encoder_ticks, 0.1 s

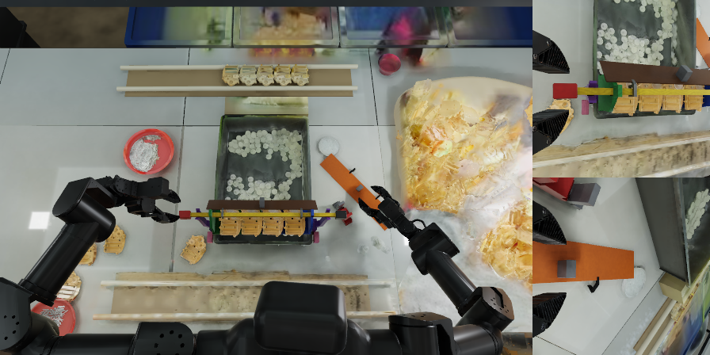R joints -12 -56 44 -79 -27 -5 9, 495 -320 62, 72 39 -58, 63 -71 31, 55. L joints -75 89 -80 -113 29 16 -68, 376 329 302, 2 -48 -88, -100 -1 -2, 42. Camera 74 59 1389, 35 0 -94, 0 -100 0
1910,1412,2552,1149,1736,1989,2147,55,1196,3064,1133,761,2375,2230,1272,42

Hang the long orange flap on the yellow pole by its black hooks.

1912,1421,2553,1156,1743,1989,2131,55,1196,3064,1133,761,2375,2230,1272,42
